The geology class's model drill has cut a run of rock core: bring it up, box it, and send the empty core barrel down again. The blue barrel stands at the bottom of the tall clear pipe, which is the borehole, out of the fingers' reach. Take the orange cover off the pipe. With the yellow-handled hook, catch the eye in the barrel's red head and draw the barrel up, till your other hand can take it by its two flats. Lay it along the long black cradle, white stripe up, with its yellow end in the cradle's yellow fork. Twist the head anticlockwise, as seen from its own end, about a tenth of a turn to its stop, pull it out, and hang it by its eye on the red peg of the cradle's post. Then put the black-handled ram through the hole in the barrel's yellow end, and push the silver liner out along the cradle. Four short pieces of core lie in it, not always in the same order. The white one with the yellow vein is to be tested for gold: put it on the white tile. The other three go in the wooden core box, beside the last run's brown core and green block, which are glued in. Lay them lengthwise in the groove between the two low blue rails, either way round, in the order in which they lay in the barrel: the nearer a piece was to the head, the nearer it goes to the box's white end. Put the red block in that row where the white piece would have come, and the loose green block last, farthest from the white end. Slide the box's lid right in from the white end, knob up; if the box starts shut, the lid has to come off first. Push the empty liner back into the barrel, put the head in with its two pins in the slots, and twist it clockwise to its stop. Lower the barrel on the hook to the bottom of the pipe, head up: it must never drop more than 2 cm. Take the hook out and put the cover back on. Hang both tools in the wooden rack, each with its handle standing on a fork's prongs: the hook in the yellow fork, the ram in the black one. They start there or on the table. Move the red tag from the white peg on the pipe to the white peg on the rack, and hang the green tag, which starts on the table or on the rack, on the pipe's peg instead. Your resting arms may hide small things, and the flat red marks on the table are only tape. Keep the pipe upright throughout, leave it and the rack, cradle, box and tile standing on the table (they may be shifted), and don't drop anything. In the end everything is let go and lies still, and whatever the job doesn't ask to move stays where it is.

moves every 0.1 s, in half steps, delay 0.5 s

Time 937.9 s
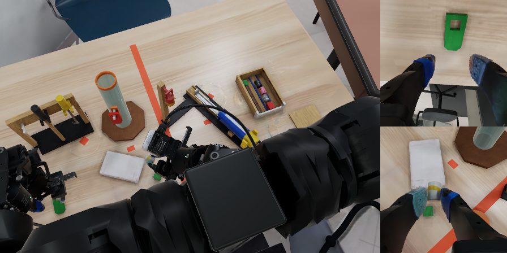C565 R474683312428564525534502594015e563638292 L414694285506598483591502542038e434625247

R476518512
R479514509499496502490
R483508506
R490510504
R494510500
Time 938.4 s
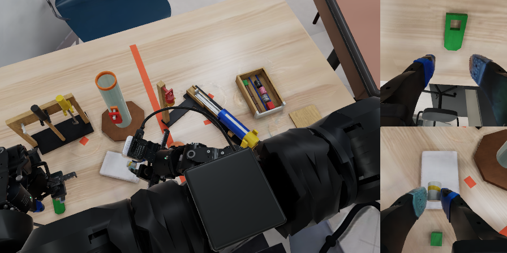C565 R464688311425565517524502597015e553640293 L414694285506598483591502542038e434625247

R494512498
R494512500
R494510500
R496504500
R494498500
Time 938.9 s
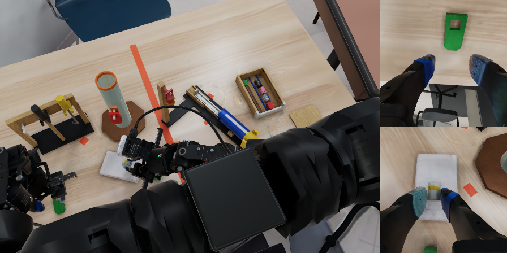C565 R460692313425564516522502598015e548640295 L414694285506598483591502542038e434625247

R494494500
R494494500
R494496500
R494496498
R496496499
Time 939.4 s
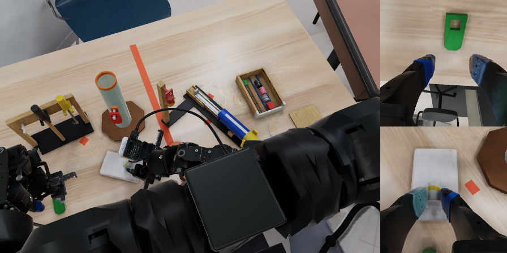C565 R460695313425565516523502597015e547640294 L414694285506598483591502542038e434625247

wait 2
R499502502
R499504502
R497508501
R498512499
R498510499
R500510500
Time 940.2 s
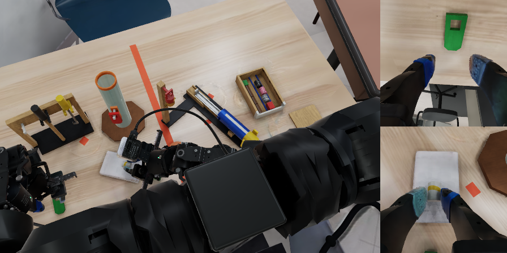C565 R460695313425564515522503597015e546640294 L414694285506598483591502542038e434625247

R500504500
hold
hold
hold
R500502500503500499505
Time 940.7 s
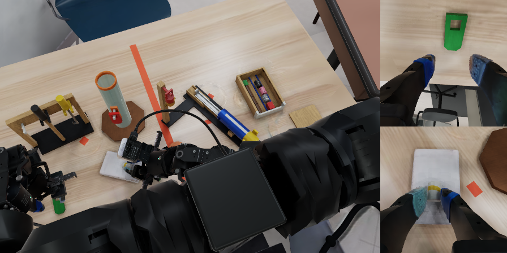C565 R459696313425564515522503597015e545640294 L414694285506598483591502542038e434625247

hold
hold
hold
hold
R500500500500500500514
R500500500500500500510
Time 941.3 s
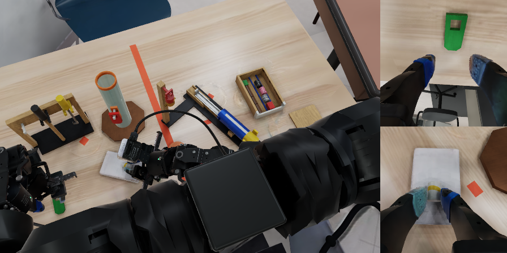C565 R459697313425564515522503598016e545640294 L414694285506598483591502542038e434625247

R500500500500500500505
hold
hold
hold
R500500500500500500509
R500500500500500500509
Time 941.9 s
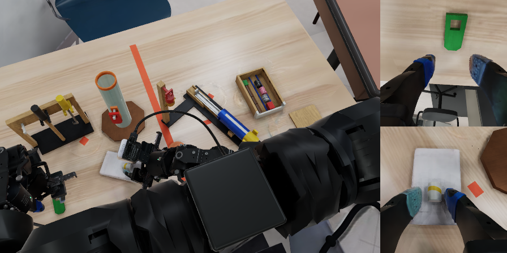C565 R459697313425564515522502598026e545640294 L414694285506598483591502542038e434625247

R500500500500500500505
hold
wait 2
R504494501
R507488505
R509466506
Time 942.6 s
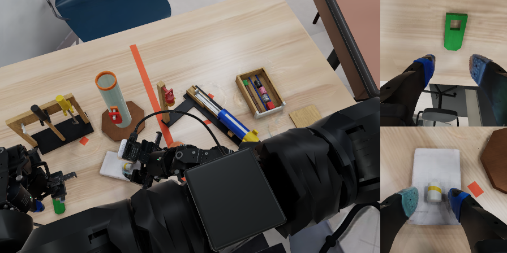C565 R459697313425564515522502598034e545640294 L414694285506598483591502542038e434625247

R507450503
R519456495496504490500
R539474490492506477500
R549494481490508470500
R545502479492508473500
R528502483494504483500
R528504490495504485500
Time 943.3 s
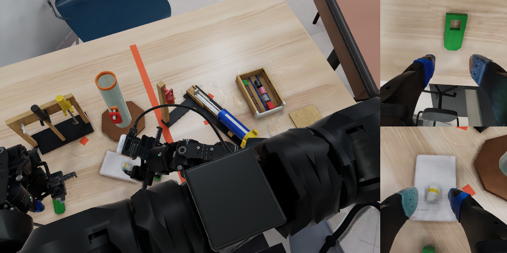C565 R461690314426566515522501598034e549640295 L414694285506598483591502542038e434625247

R529504492496504483500
R529506492496504483500
R522504494496502488500
R517502496497502490500
R516502498497502490500
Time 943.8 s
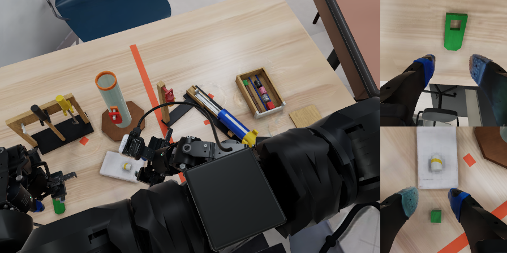C565 R470689310442580515528503596034e552639295 L414694285506598483591502542038e434625247

R516502498497502490500
R517502496497502490500
R516502498497502490500
R511500500499502493500
R504500501
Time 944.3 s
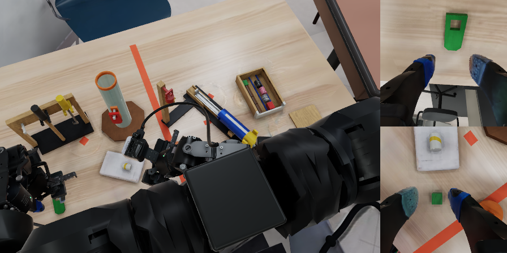C565 R475689309452587513531502595034e552639295 L414694285506598483591502542038e434625247

hold
hold
R501514498
R499526497500498500500
R501524496
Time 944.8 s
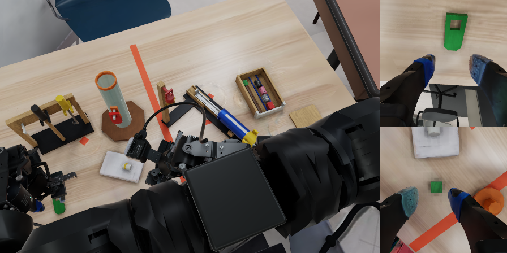C565 R479690308459591512532502595034e552639295 L414694285506598483591502542038e434625247

R501522496
R500522496
R502522494
R502520494
R500514496
R501514496
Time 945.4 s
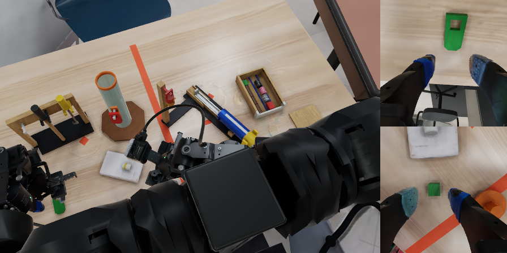C565 R478693308459590513532501595034e552639295 L414694285506598483591502542038e434625247

R502514494
R502516494
R500512494
R501506496
R501502496
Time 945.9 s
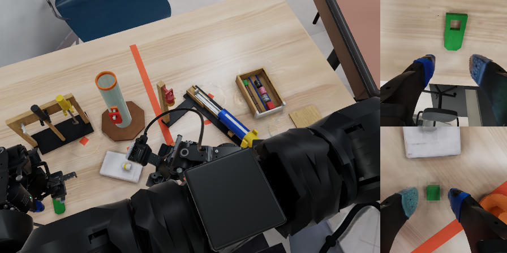C565 R478697309459590513532501595034e551640294 L414694285506598483591502542038e434625247

R501502496500498500466
R501502496500498500466
R501502496497498501481
R501502496498500499486
R502502501500500500486
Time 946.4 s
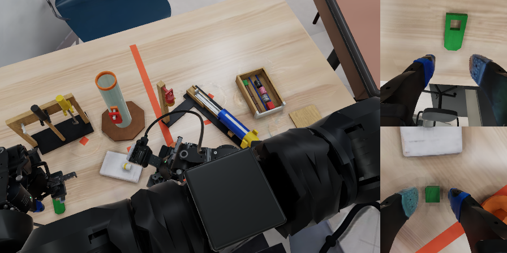C565 R478699308459590513532501595034e550640294 L414694285506598483591502542038e434625247

R502502501500500500486
hold
hold
hold
hold
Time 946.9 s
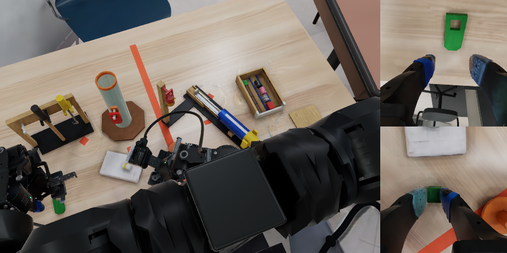C565 R478699308458590512531502595015e551640294 L414694285506598483591502542038e434625247

R503480508
R507460516
R505434519501502503490
R501416518502504505490
R537418519502514505490
R573426523503522503490
R578446527502522501490
R557456529500518504490
R551462534500518504490
R536476523501512503490e530488490
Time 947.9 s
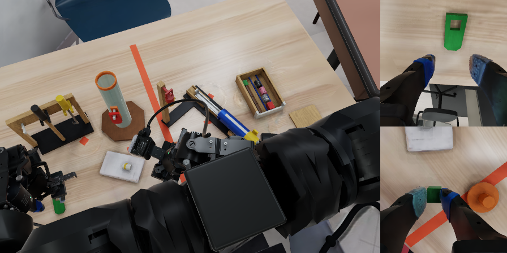C565 R482688310460591513534502594015e556638296 L414694285506598483591502542038e434625247

R530486532501512503490e523490492
R537490541499516502490
R550488559502520501490
R530490538502512501490
R530494538504512501490
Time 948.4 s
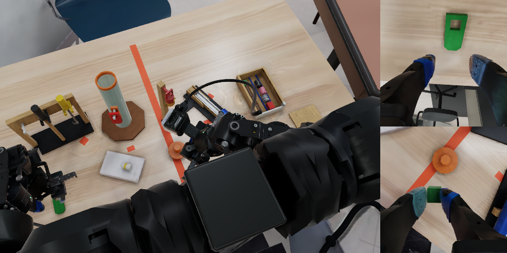C565 R500677317463591520550501587015e571633297 L414694285506598483591502542038e434625247

R536496545501514503490
R550496559503518499490
R535496542502514501490
R534498539502512501490
R539496548501514503490
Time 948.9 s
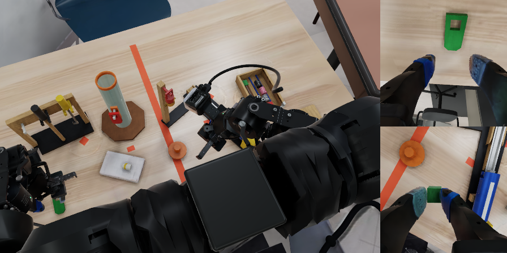C565 R510676326466591524561502579015e577629296 L414694285506598483591502542038e434625247

R549496561502520501490
R535496542503514499490
R533496541502512501490
R536496549501514503490
R550496563503520499490e499498502
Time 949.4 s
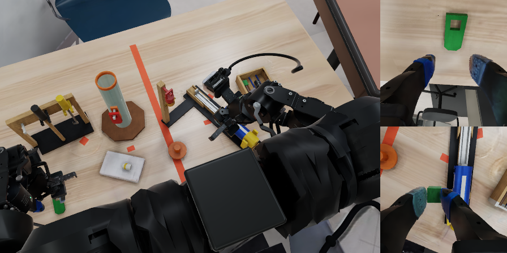C565 R520676337468591528570502571015e582626296 L414694285506598483591502542038e434625247

R532496543502512501490e497504501
R524502546502512501490
R525510555499514502490
R532512565501518503490
R519506544504512501490
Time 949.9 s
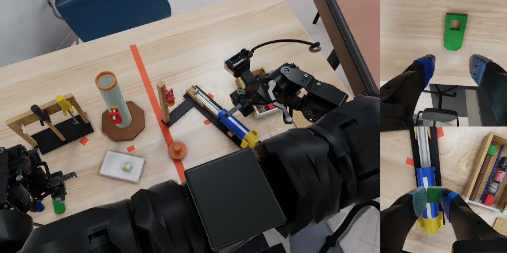C565 R531676348473591533580502560015e584623297 L414694285506598483591502542038e434625247

R513512544502510501490
R512522555501512503490
R521526565501514503490
R513520542499508502490
R507518535500508500490
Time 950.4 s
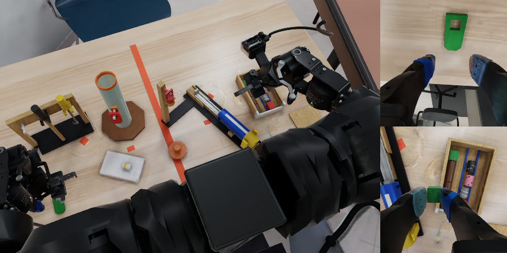C565 R540679360479591536587501549015e582624300 L414694285506598483591502542038e434625247

R505524536502506501490
R504522534502506501490
R504518527
R499512523501502503490
R499508519501502503490
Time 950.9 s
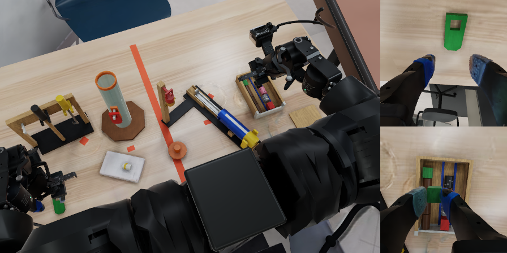C565 R545684372482591538592502540015e576626304 L414694285506598483591502542038e434625247

R497510512
R493510508
R490512503
R491510505
R491510505
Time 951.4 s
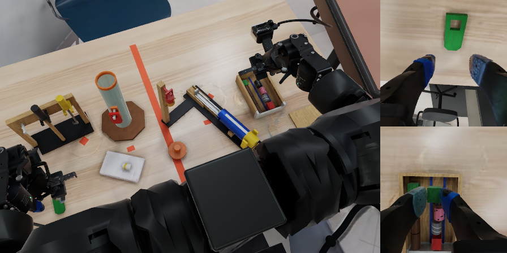C565 R547689378483591539593502536015e571627309 L414694285506598483591502542038e434625247

R491504505
R492500503
R490496504
R490496504
R490496504
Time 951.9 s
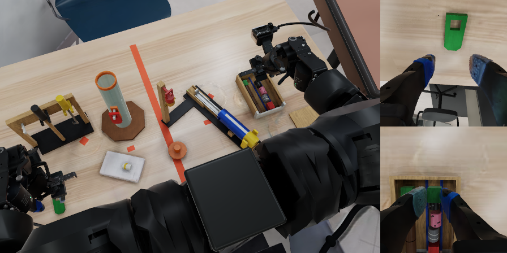C565 R548693379484591539594502535015e569627310 L414694285506598483591502542038e434625247

R490496504
R492496503
R495498502
hold
hold
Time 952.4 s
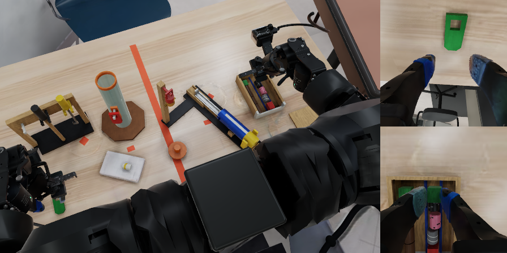C565 R548694379484591539594502535015e568628310 L414694285506598483591502542038e434625247

hold
hold
R501504498498502499490
R501508498
R501512498
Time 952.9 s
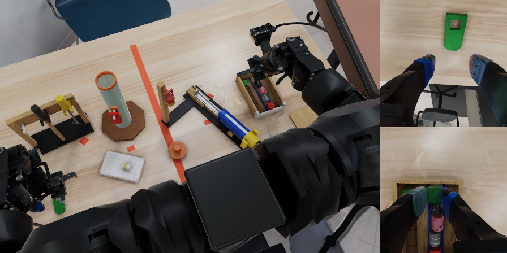C565 R547693380483590539593502536015e568628310 L414694285506598483591502542038e434625247

R503514499
R502510501
R500510500
R500512500
R500512500
R500508500
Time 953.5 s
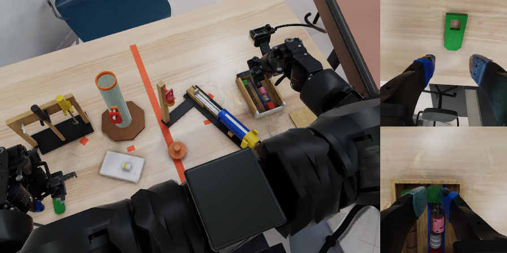C565 R547695380483591539594502535015e567628311 L414694285506598483591502542038e434625247

R502508501
R500506500
hold
hold
hold
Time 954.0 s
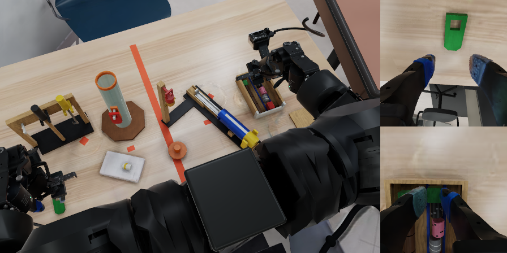C565 R547698379483591539594502535015e565628311 L414694285506598483591502542038e434625247

R499500502500500500506
hold
R500498500500500500514
R500498500500500500505
R506492500
R511482500
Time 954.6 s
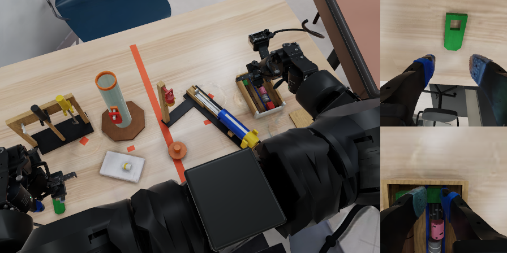C565 R547699379483591539594502535015e564628311 L414694285506598483591502542038e434625247

R511454500
R509434499
R521446480496500499507
R535468456491500496507
R548484440486500492500
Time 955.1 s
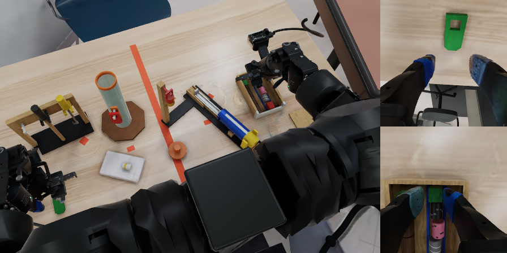C565 R546698379483591538593502536021e565628311 L414694285506598483591502542038e434625247

R532490463491500494500
R529488466493500497507
R537486450490502498507
R554486442488502493500
R532492463491500494500
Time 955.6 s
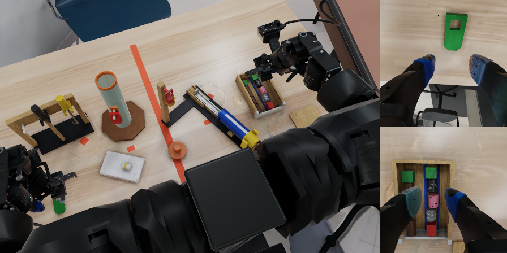C565 R551687375484592535593502536027e574626307 L414694285506598483591502542038e434625247

R528496464493500497505
R537496450489502496505
R554496442486502492500
R532496463491500494500
R532502463491500494500e515486478
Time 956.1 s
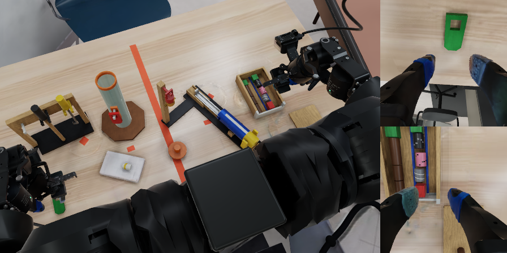C565 R561684362489596526594502535034e585621300 L414694285506598483591502542038e434625247

R537506450489500496500e519480473
R549508438485500494500
R530504463491498496500
R529506466493498497500
R534508458493500497500
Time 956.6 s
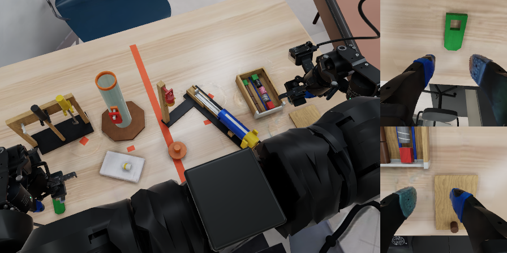C565 R570684352492598518594501534038e591615295 L414694285506598483591502542038e434625247

R541510452490500494500
R532508463491500496500
R516502481
R517502485497500497500
R517502485
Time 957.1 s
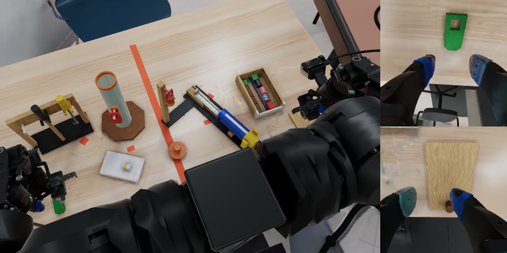C565 R578686341495599509594502534038e595610291 L414694285506598483591502542038e434625247

R517502483496500499500
R514500486
R512500492496500499500
R513502490
R513502490
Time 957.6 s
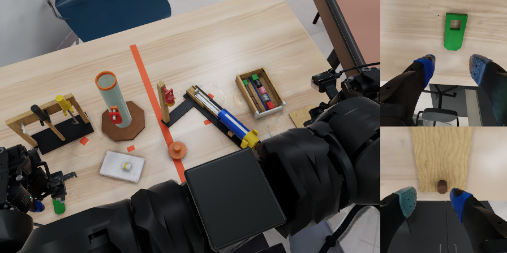C565 R584688333498600503594501534038e597606288 L414694285506598483591502542038e434625247

R512502487496500499500
R509498495
R504498500
hold
hold
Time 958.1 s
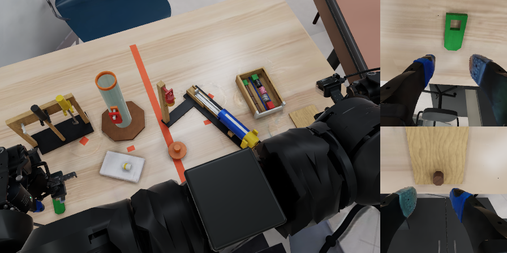C565 R587689330498600501594501534038e598605288 L414694285506598483591502542038e434625247

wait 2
R501516498
R497532497500498500500
R494528493
R497522497
R499522502
R496524499
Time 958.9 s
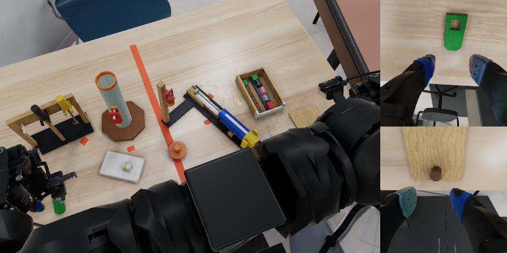C565 R588689329499600500594501534038e598605287 L414694285506598483591502542038e434625247

R496520499
R498514499
R498514499
R498516499
R496516499
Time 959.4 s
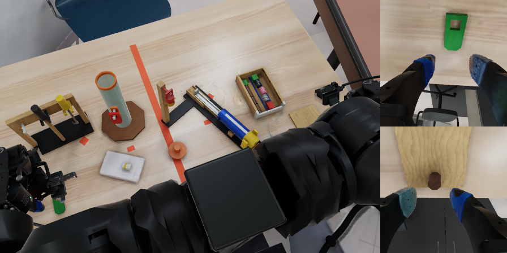C565 R588695329499600500594501534038e596610287 L414694285506598483591502542038e434625247

R496512499
R496506500
R497504501
R498502499500498500463
R499502497500498500463
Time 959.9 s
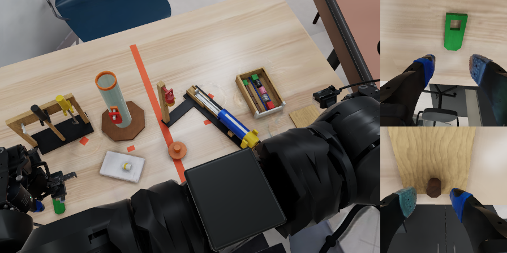C565 R588699329499600499594501534038e595613287 L414694285506598483591502542038e434625247

R496502499500500500478
R498502499500500500486
R499502497500500500485
R497502497500500500485
hold
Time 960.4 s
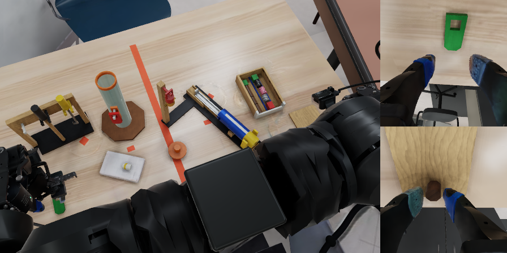C565 R588700329499600500594501534020e594613287 L414694285506598483591502542038e434625247

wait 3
R499482502
R501464503
R488446497
R473438487503502497490
R447464472
R439488469
R438498471
R460498482
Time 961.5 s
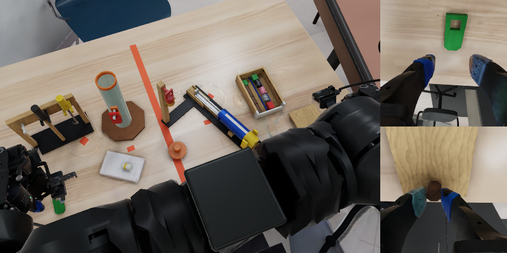C565 R587696328499600500594501534016e595611287 L414694285506598483591502542038e434625247

R465502495
R467504502
R466504499
R474502500
R480502503
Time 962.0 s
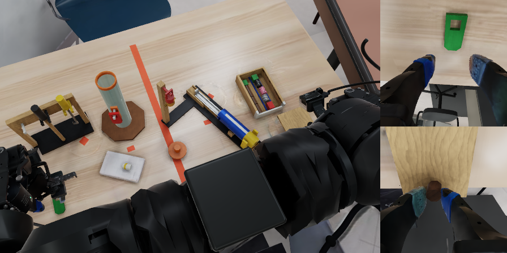C565 R576690322499600500594500533016e598607285 L414694285506598483591502542038e434625247

R482502501
R491504505
R495508507
R498510510
R500510506
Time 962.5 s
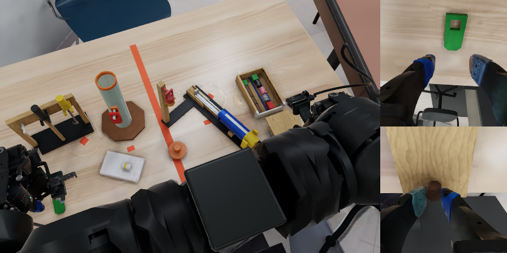C565 R569692321499600500594500533016e596611285 L414694285506598483591502542038e434625247

R502504505
hold
hold
hold
R499498508
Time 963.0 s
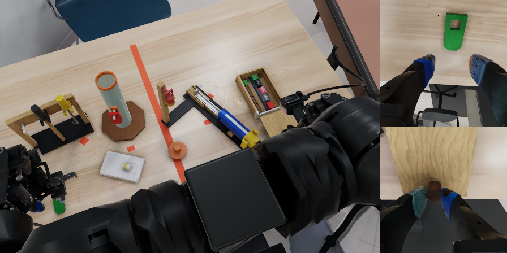C565 R566694322499600501594501533016e594614285 L414694285506598483591502542038e434625247

R498498514502500501490
R496500516
R495500513
R495500513
R496500509
R496500511
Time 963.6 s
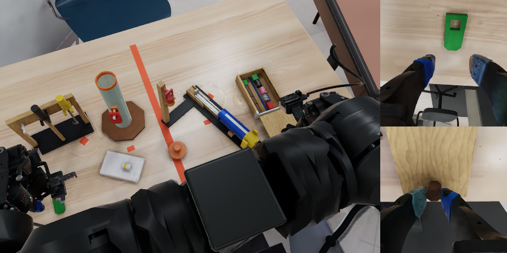C565 R566694323499600501594501533016e593615286 L414694285506598483591502542038e434625247

R495500513
R497498512
R500498506
R499498504
R499498504
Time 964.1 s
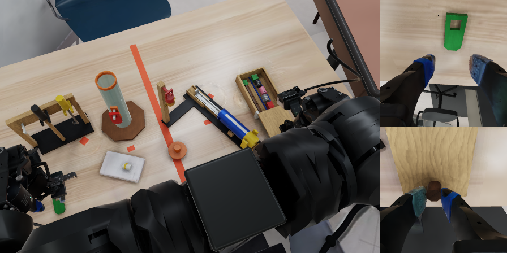C565 R565694326499600501594501533016e592617287 L414694285506598483591502542038e434625247

R500500504
R500500504
R499498504
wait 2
R500500506
R499498513
R492498520500500500508
R489500528
R483500536
R484500541
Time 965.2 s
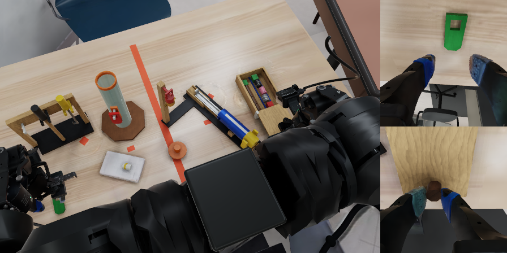C565 R565694327499600501594501533016e591618288 L414694285506598483591502542038e434625247

R480500544
R481500546
R481500548
R481500546
R487500527
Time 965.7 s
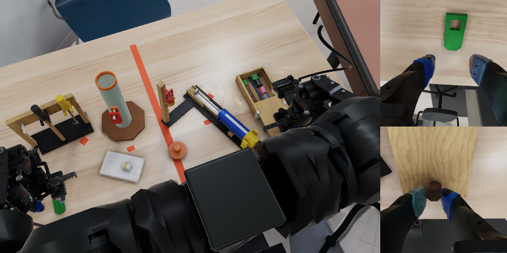C565 R562694334499600502594500534016e588621292 L414694285506598483591502542038e434625247

R488500523
R489500528
R486500529
R491500516
R493500512
